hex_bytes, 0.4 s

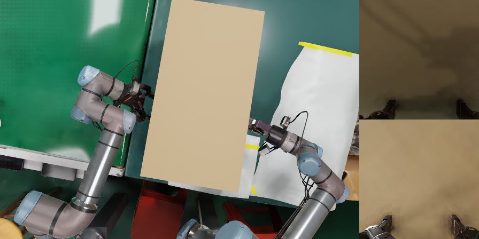R 230 1239 -63, -89 12 43, 3 98 -20, 88. L -122 1253 -20, 73 56 -39, -15 -44 -89, 88. Camera 1508, -2 100 -5, 100 2 0

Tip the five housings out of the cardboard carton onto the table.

802805800800800800000800800800800800800005
